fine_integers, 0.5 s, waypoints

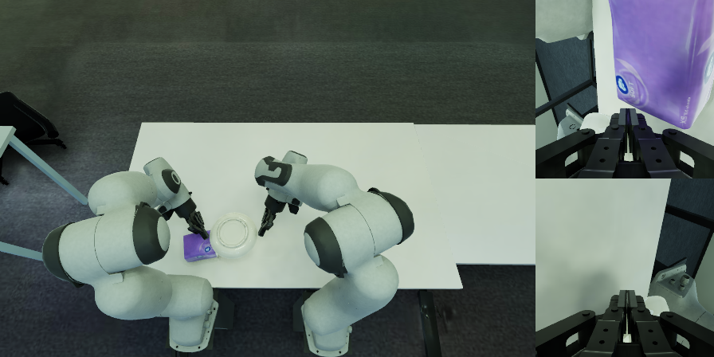R 256 -2 111, -64 38 -67, -74 -7 67, 1. L 239 218 111, -56 -49 -67, 74 8 -67, 1. Camera -88 -39 1172, 48 2 -88, 3 -100 0
25607,-232,11128,18144,-19623,-11382,133,23869,21750,11051,-16476,-21791,11800,148

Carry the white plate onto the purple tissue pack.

24705,6706,10981,18139,-19843,-13157,0,21633,27829,10927,-15482,-23299,13829,0
